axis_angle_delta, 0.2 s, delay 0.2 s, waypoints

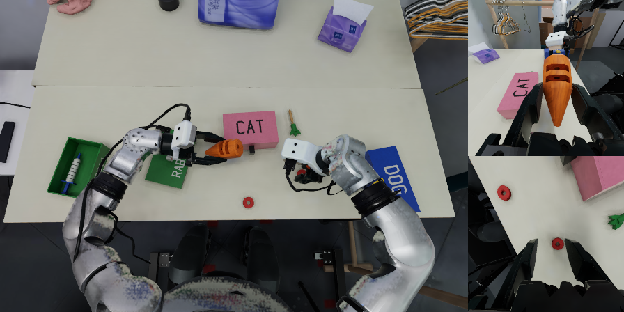R 317 -122 68, -7 23 -97, 98 -16 -11, 42. L 312 76 136, 13 -97 -19, -99 -14 3, 40. Camera 146 34 691, 27 2 -96, 19 -98 3

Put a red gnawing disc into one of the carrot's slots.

right position: 0.7 -1.9 -0.9; rotation: -0.99 -0.15 0.04 12.7; gripper: 4.2
left position: 0.2 0.0 0.2; rotation: 0.22 -0.68 0.70 0.6; gripper: 0.0
